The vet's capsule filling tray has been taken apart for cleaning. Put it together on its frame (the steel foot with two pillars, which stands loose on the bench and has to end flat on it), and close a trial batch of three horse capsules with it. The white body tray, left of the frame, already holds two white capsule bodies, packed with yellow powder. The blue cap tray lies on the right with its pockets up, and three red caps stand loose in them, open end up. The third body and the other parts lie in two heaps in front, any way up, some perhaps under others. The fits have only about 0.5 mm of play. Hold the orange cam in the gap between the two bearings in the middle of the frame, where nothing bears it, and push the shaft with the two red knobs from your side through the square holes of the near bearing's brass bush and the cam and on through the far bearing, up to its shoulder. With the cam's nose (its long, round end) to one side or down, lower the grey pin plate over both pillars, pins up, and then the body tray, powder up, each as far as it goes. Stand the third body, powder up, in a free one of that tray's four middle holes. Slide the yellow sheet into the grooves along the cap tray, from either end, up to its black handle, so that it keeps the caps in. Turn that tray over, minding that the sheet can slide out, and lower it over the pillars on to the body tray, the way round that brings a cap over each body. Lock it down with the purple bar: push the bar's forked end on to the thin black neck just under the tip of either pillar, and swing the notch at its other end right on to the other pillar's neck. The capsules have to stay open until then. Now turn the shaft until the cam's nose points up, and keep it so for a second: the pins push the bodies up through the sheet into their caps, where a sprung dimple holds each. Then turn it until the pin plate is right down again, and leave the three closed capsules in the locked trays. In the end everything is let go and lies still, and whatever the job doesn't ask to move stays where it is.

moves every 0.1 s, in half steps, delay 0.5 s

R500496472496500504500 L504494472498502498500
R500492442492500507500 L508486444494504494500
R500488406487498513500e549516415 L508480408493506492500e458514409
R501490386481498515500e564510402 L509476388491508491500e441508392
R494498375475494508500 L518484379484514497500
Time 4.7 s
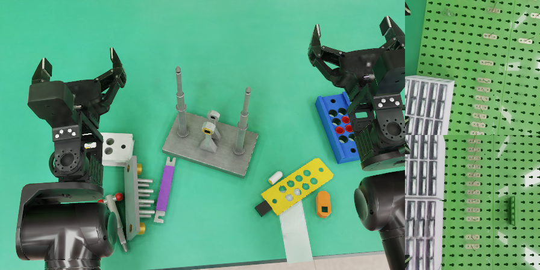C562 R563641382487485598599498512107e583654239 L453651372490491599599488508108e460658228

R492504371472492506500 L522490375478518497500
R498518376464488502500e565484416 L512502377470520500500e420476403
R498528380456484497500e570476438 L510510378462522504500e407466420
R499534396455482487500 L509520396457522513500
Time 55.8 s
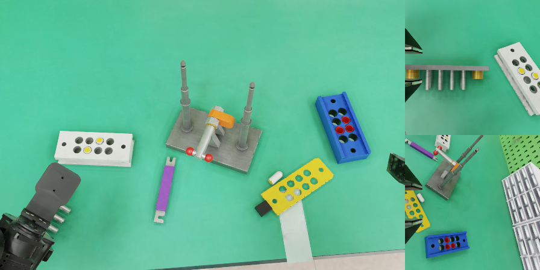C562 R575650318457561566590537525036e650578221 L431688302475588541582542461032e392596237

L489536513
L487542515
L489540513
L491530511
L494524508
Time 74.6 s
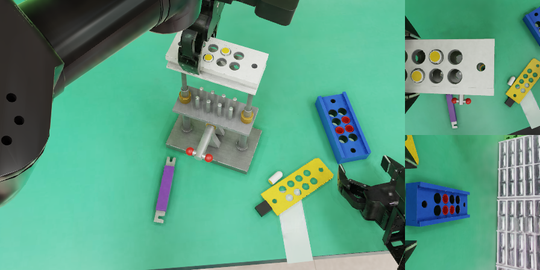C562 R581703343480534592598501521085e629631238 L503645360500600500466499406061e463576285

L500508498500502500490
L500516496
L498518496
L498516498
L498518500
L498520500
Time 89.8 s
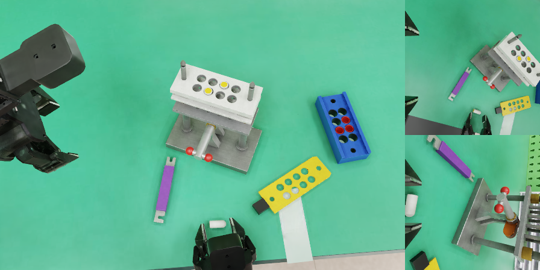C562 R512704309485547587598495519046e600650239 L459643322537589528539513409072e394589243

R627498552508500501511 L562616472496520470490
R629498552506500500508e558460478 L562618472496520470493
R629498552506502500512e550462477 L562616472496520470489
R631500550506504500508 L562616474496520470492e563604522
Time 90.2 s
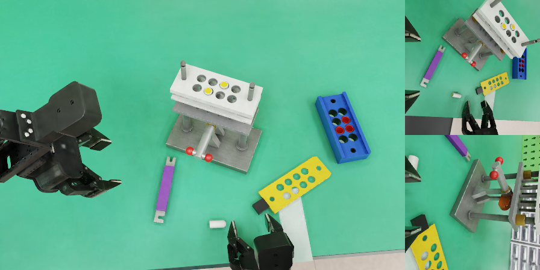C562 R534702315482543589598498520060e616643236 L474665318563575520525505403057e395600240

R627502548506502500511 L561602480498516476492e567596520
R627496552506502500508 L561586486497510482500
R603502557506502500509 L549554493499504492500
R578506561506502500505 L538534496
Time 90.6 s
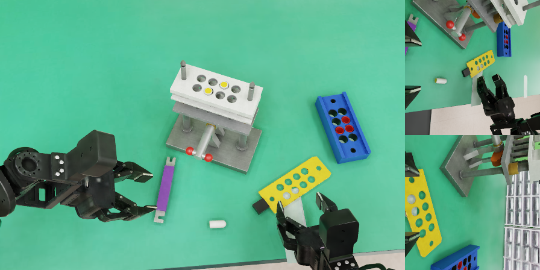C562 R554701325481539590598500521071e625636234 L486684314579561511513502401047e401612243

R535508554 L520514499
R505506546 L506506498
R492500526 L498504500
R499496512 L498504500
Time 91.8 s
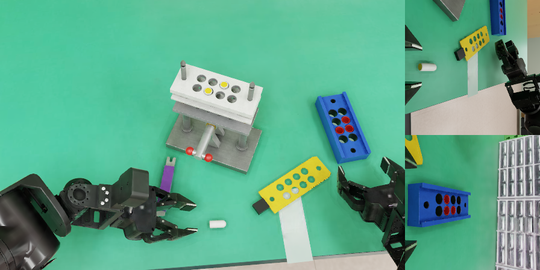C562 R581703342481534592598500520085e628633235 L500701312587550504505500400039e414629248

hold
L518510499
L536520500
L542524499
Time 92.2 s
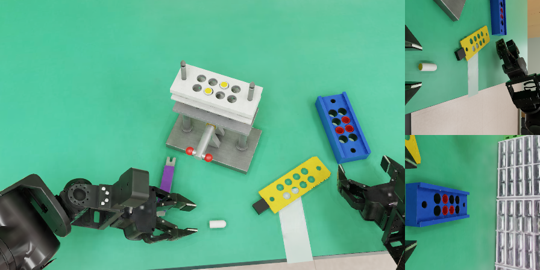C562 R581703343481534592598500520085e628633235 L500702312587550504505500400039e415630248

L538522500
L528516500
L522512499
L510508501500500500462
L504502500500500500462
L500500500500500500474
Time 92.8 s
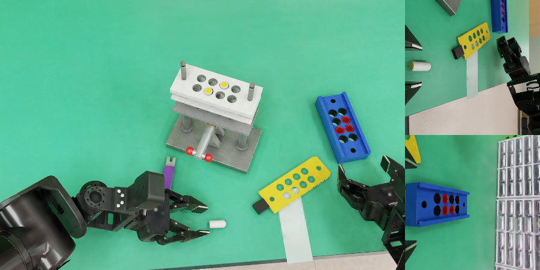C562 R581703343481534592598500520085e628633235 L507706312587550504504500400039e418632250

L500500500500500500488
L500498500500500500488
L500498500500500500488
L500486502
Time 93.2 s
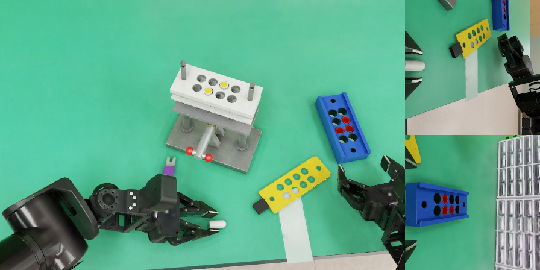C562 R581703343481534592598500520085e628633235 L510707312587550503504499400014e421633250

L500472502
L500448504
L500434504
L500452506
L502480506
L500496504
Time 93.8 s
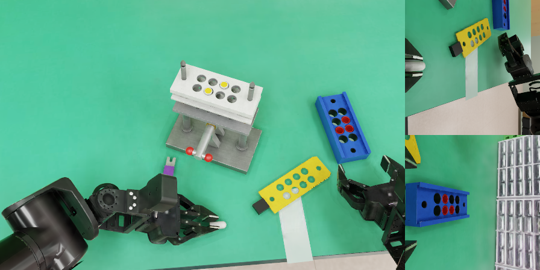C562 R581703343481534592598500520085e628633235 L510706311586550503504499400014e419632250

L500496504
L500496502
L500496502
L500498502
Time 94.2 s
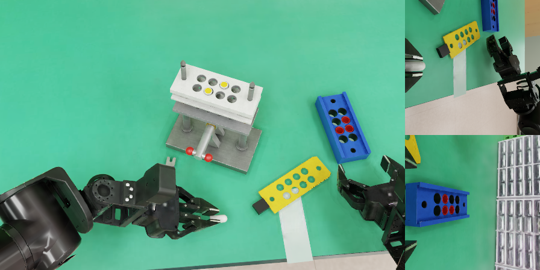C562 R581703343481534592598500520085e628633235 L510698311587550503504499400014e415628250

L500498502
hold
L501474512509508509490
L501450520517516517490
L504416532527528524490
L502404536530534530490
L503396542534534530490
L505402542534534532490
L507414541534534532490
L507420541534536532490
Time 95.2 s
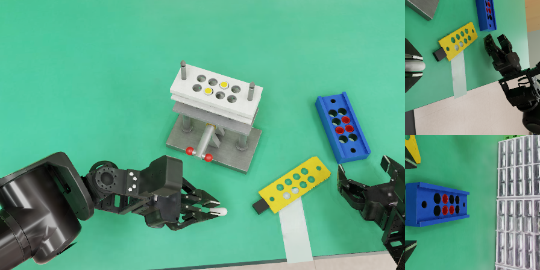C562 R581703343481534592598500520085e628633235 L509690314580559499493509401014e414622254

L505432540534536532490
L505436542534534532490e534458540
L503446542532534532490e536460536
L505450542532534532490
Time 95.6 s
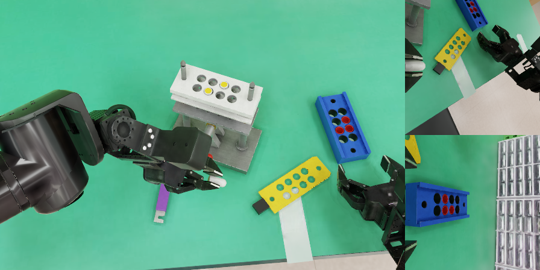C562 R581703343481534592598500520085e628633235 L510671323564577497465526410014e415610263

L503458542534534534490
L503460540534534532490
L501470540532534532490
L501476542532532534490
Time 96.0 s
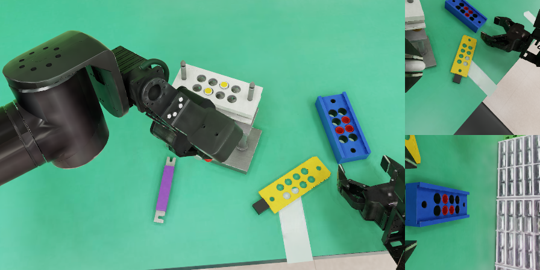C562 R581703343481534592598500520085e628633235 L510658332541591505434533433014e422599272

L501486542532532534490
L503492540532534534490
L501500540532534534490
L504504538532534534490
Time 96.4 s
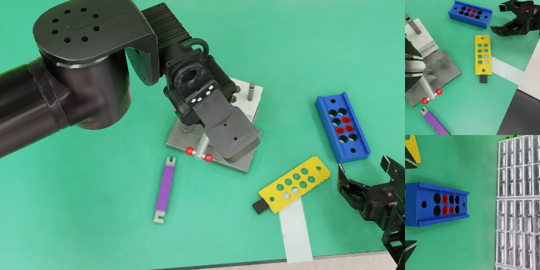C562 R581703343481534592598500520085e628633235 L510651339524595518415530457014e429592277

L500514530524526528490
L501522522519520521490
L499524512509510513490
L500522502
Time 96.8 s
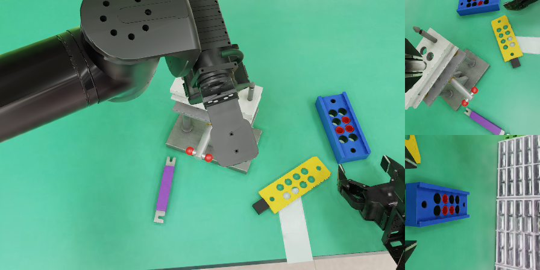C562 R581703343481534592598500520085e628633235 L511649349506592539401512488014e436586281

L498514502
L498510500
L500504500
L500504498
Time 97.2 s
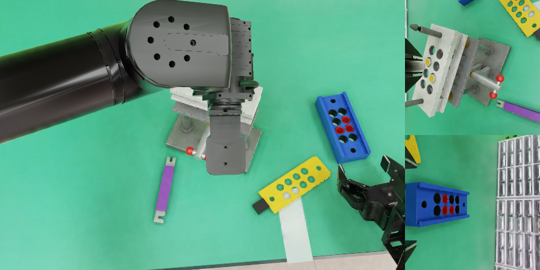C562 R581703343481534592598500520085e628633235 L511652352500587549400500501014e440584283

L498504500e498512500
L498504500
hold
hold
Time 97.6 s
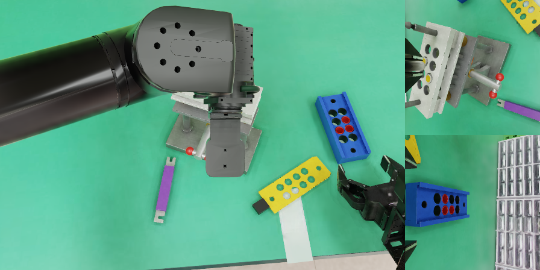C562 R581703343481534592598500520085e628633235 L511653353500587549400500501014e441585283

hold
L500502496490500499490
L501506492482500499490
L501504492474500500490
L501504490466502500490
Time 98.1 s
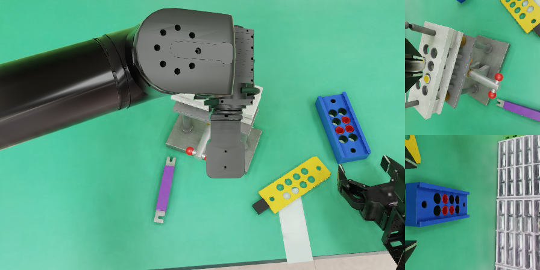C562 R581703343481534592598500520085e628633235 L511654352500588547400500501014e442586283

L500502494468502500490
L500504496472500500490
L500504496480500501490
L500506498488500501490
L500506498494500502490
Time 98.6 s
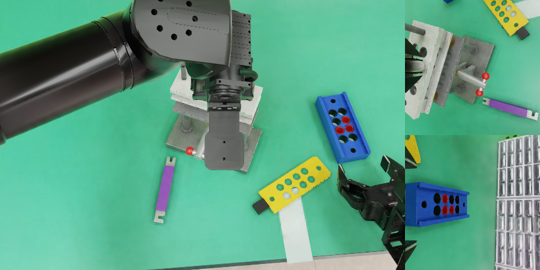C562 R581703343481534592598500520085e628633235 L511656349501596530400501502014e447585284

L500504498
L500504498
L500504498
L500504496
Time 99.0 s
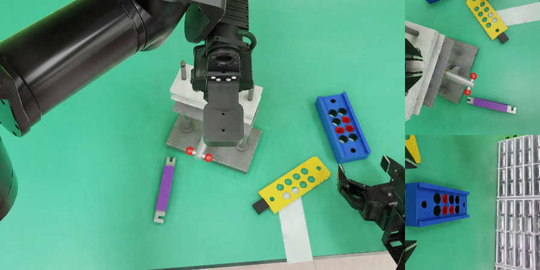C562 R581703343481534592598500520085e628633235 L511656348501599515400501502014e456585286

L500504498
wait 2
L500508496
L500514496
L500518494
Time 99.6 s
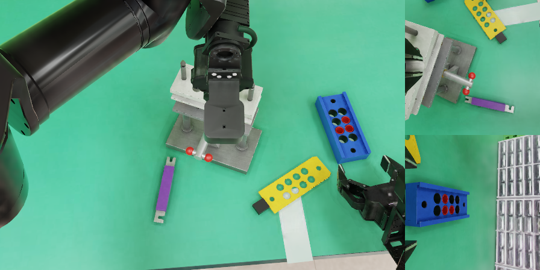C562 R581703343481534592598500520085e628633235 L511656348501599514400501502014e457585286

L500500500
L500500500500500500490
hold
L500500500
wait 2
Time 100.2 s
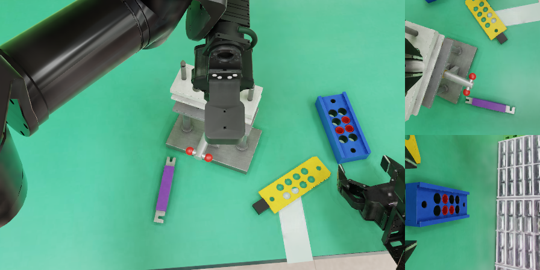C562 R581703343481534592598500520085e628633235 L511656349501599515400501502014e457585286

L500500496
L499500492500502498490
L498504494
L498504500
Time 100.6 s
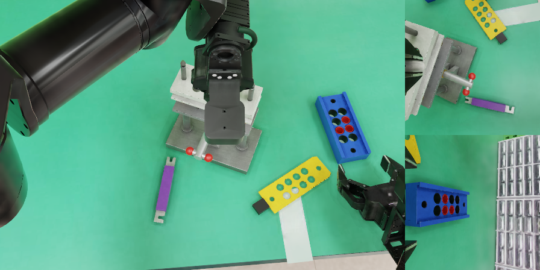C562 R581703343481534592598500520085e628633235 L511656348501599515400501501014e457585286

L502504500
L502504502
L502506502
L502506502
L500500500
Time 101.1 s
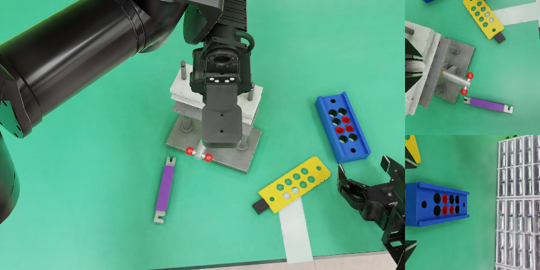C562 R581703343481534592598500520085e628633235 L511657347502599514400502502014e455586286

L500500500
hold
hold
hold
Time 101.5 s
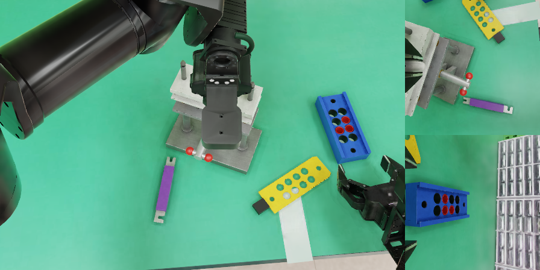C562 R581703343481534592598500520085e628633235 L511658347502599514400502502014e455586286

L500496502
L502494504
L502498504
L502502504
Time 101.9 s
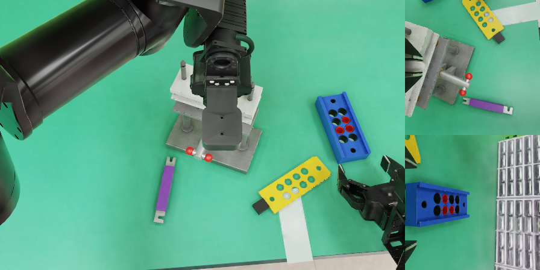C562 R581703343481534592598500520085e628633235 L511658347502599514400502502014e455586286

L502504504
L500500500
hold
hold
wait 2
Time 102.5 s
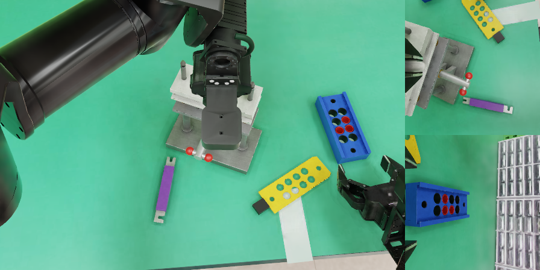C562 R581703343481534592598500520085e628633235 L511658347502599514400502503014e455586286

L500500502
L502502504498502500490
L502504502
L502506502
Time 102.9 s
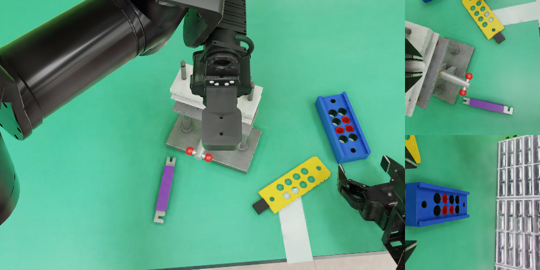C562 R581703343481534592598500520085e628633235 L511658347502599515400502502014e455586286

L500500500
hold
hold
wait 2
L502498502
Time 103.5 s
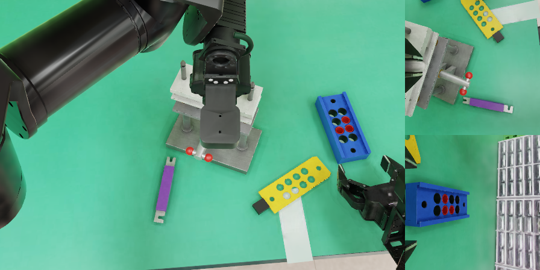C562 R581703343481534592598500520085e628633235 L511658347502599514400502503014e456586286

L502496502502498500490
L502498502
L502502502
L502504502
L500500500
hold
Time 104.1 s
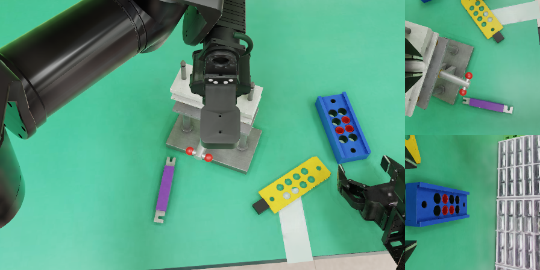C562 R581703343481534592598500520085e628633235 L511658347502599514400501502014e456586286

hold
hold
hold
L502500502
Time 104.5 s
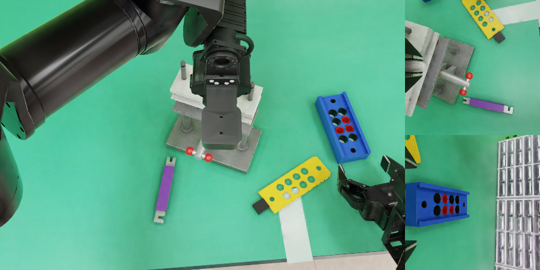C562 R581703343481534592598500520085e628633235 L511658347502599514400502502014e456586286

L502502502
L502504502
L500500500
hold
hold
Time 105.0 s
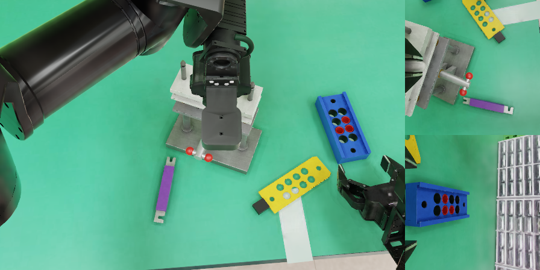C562 R581703343481534592598500520085e628633235 L511658347502599514400502502014e455586286

hold
hold
L500484504506500500490
L499466508512500501490
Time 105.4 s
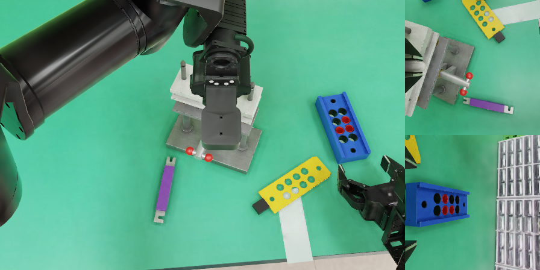C562 R581703343481534592598500520085e628633235 L511658347502599514400502502014e455586286

L501468512524500502490
L503486514534500500490
L506498506534502498490
L504500504532502500490
L504504504528502500490
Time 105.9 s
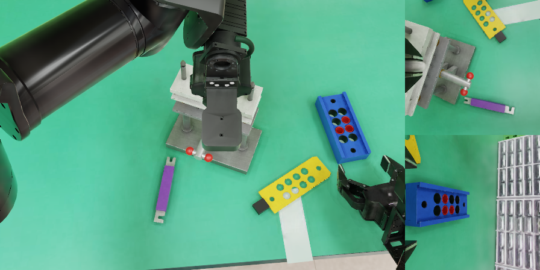C562 R581703343481534592598500520085e628633235 L511656348502598518400501502014e452586285

L504506500524502500490
L500506498516500501490
L500506498510500501490e488520495
L498504500e492516497
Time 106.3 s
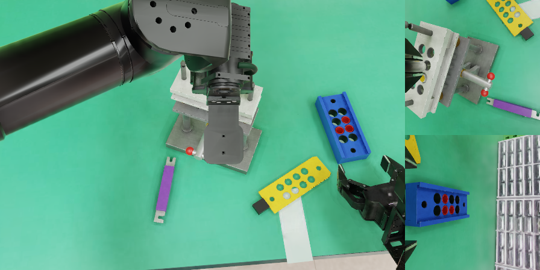C562 R581703343481534592598500520085e628633235 L511653353501589546400500501014e443585283

L500506496
hold
hold
hold
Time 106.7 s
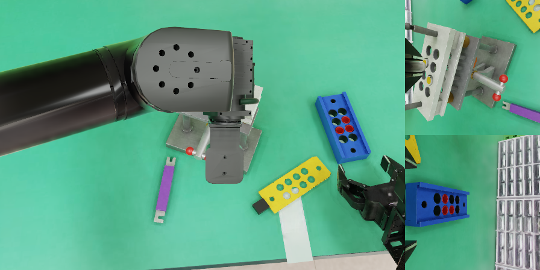C562 R581703343481534592598500520085e628633235 L511653353501583556400500502014e439587282

L500506498
L500512498
L500512498
L500514498
L500514500
L500512498
L500508500
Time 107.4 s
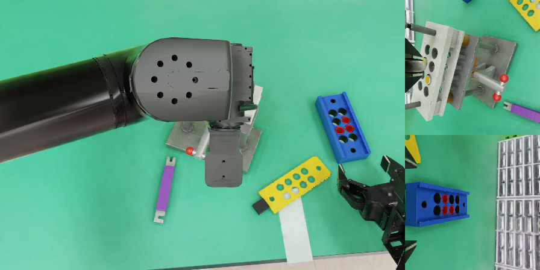C562 R581703343481534592598500520085e628633235 L511655353501583556400500501014e439589282

L500506500
L500508500
L500508502
L500510500
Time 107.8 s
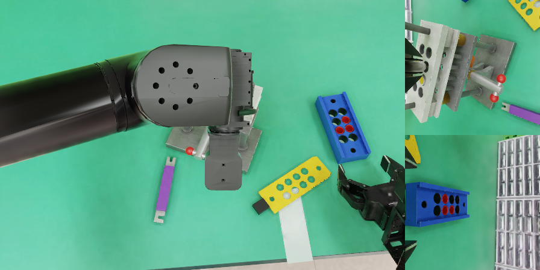C562 R581703343481534592598500520085e628633235 L511657353501583556400500502014e439590282

L500506500
L500504500
hold
hold
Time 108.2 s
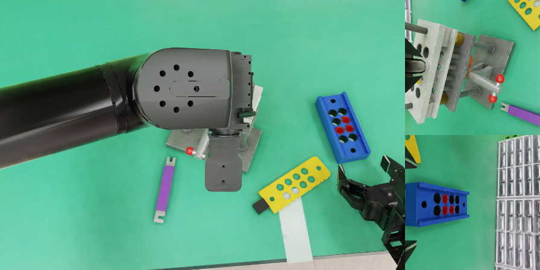C562 R581703343481534592598500520085e628633235 L512658353501583556400500502014e439591282

hold
hold
hold
L500502500500500500514
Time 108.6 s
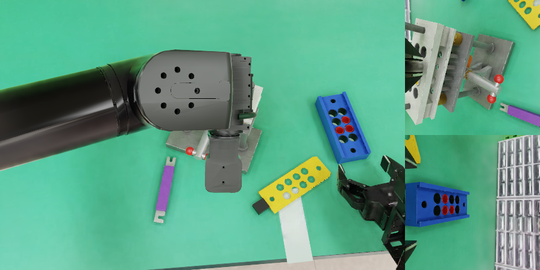C562 R581703343481534592598500520085e628633235 L512658353501583556400500502014e439591282

L500502502500500500513
L499488492500500500510
L499474482
L504470470493488486500
L504476462488474473500
L505500460482466465500
L508518462478464461500
L506526464477464458500
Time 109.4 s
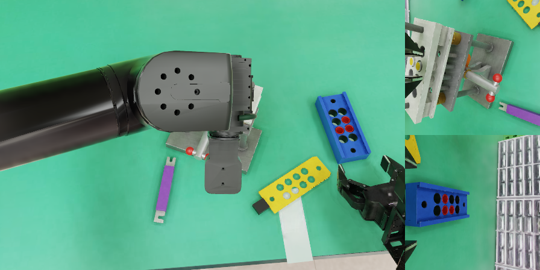C562 R581703343481534592598500520085e628633235 L512656350501584555400502500025e437592281

L506526464477464458500
L506528464476462460500
L508530464476462460500
L508534462477464458500
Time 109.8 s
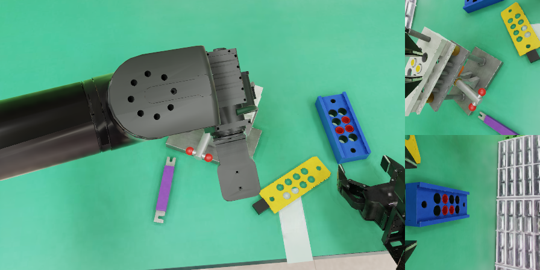C562 R581703343481534592598500520085e628633235 L513655344509588547405522478025e432596278

L506536462477462458500
L506538464476462460500
L508540462476462460500
L506542464476462460500
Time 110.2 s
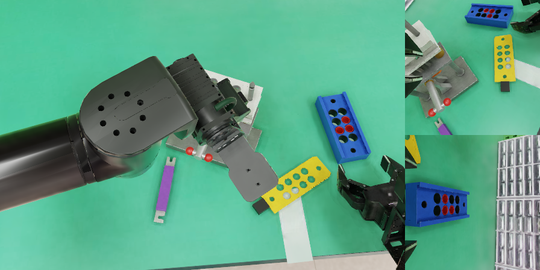C562 R581703343481534592598500520085e628633235 L514660338524590537425541449025e427606273

L506544462476464460500
L504546464476462460500
L504548464476462460500e499574428
L504550462476462460506e503574420
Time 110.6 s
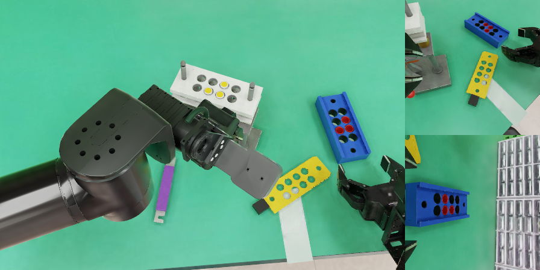C562 R581703343481534592598500520085e628633235 L516667332541585532456549425025e423618265

L507552460475462458506
L506556462475462458508
L506558464477462458505
L504564464474462460511
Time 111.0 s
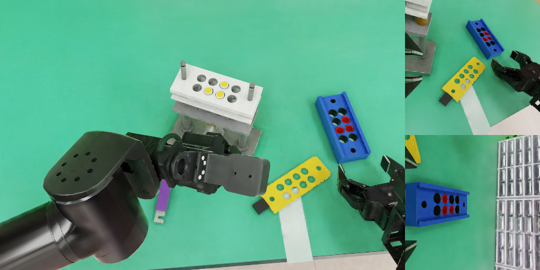C562 R581703343481534592598500520085e628633235 L517676326556576533493544410025e421630254

L502568464474462460509
L512566477478466467511
L519568483480472471507
L528544500489484483500
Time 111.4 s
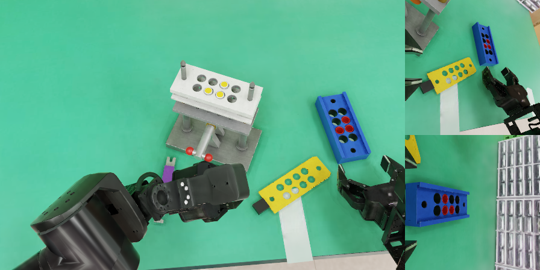C562 R581703343481534592598500520085e628633235 L519687318568561540533523408034e424644235

L525534512496494496500
L517510513
L504502506
hold
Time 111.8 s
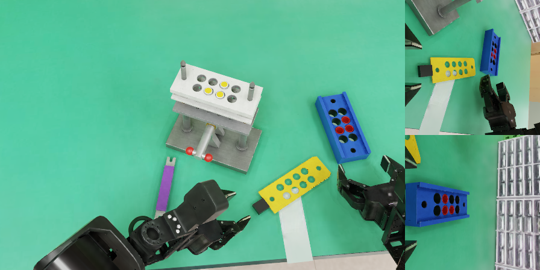C562 R581703343481534592598500520085e628633235 L523699315572551547554501416046e430651224

hold
hold
hold
R497506518 L513508511
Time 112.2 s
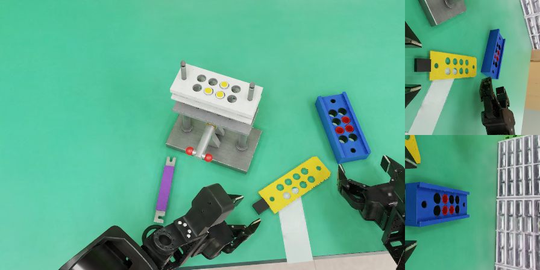C562 R581703343481534592598500520085e627633236 L525702316572551548555500417046e436654224

R492514536 L527520522
R491512544 L535522522
R491510542 L533520520
R494508534 L527514516
R494506526 L521510511
R497502514498500500460 L512504507498500502460
R500500506498500500460 L504502500498500502460
